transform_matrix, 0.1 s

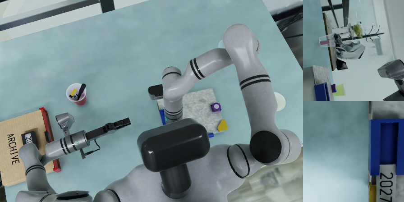R 165 -82 75, -30 3 -95, -9 -100 0, 20. L 262 62 160, 5 -100 5, -16 4 99, 40. Camera -68 83 1194, 34 -12 -93, -32 -95 0
right matrix: 0.950 -0.091 -0.299 0.165 -0.087 -0.996 0.028 -0.082 -0.301 -0.001 -0.954 0.075; gripper: 0.020
left matrix: 0.986 -0.162 0.046 0.262 0.054 0.041 -0.998 0.062 0.159 0.986 0.049 0.160; gripper: 0.040

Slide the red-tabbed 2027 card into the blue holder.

right matrix: 0.950 -0.090 -0.300 0.164 -0.086 -0.996 0.026 -0.083 -0.301 0.001 -0.953 0.075; gripper: 0.017
left matrix: 0.986 -0.160 0.046 0.262 0.054 0.042 -0.998 0.061 0.158 0.986 0.050 0.159
